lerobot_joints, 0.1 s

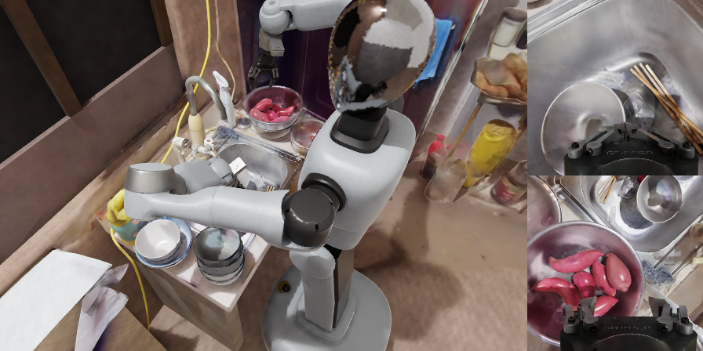R joints -99 -32 62 104 14 16 -68, 458 -352 245, 19 3 -98, 70 70 16, 69. L joints 156 67 -78 -100 -50 16 11, 386 -81 -35, 6 -52 -85, -91 32 -26, 2. Camera -116 578 1039, 33 -54 -77, -86 -51 -1
{"right_j1.pos": -99.4, "right_j2.pos": -32.2, "right_j3.pos": 62.0, "right_j4.pos": 103.6, "right_j5.pos": 14.5, "right_j6.pos": 15.6, "right_j7.pos": -68.0, "right_grip.pos": 68, "left_j1.pos": 156.5, "left_j2.pos": 66.8, "left_j3.pos": -78.2, "left_j4.pos": -99.8, "left_j5.pos": -50.3, "left_j6.pos": 15.8, "left_j7.pos": 11.0, "left_grip.pos": 2}

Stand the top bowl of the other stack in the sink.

{"right_j1.pos": -99.4, "right_j2.pos": -32.2, "right_j3.pos": 62.0, "right_j4.pos": 103.6, "right_j5.pos": 14.5, "right_j6.pos": 15.6, "right_j7.pos": -68.0, "right_grip.pos": 69, "left_j1.pos": 159.5, "left_j2.pos": 74.9, "left_j3.pos": -74.7, "left_j4.pos": -94.5, "left_j5.pos": -55.1, "left_j6.pos": 14.7, "left_j7.pos": 4.0, "left_grip.pos": 0}
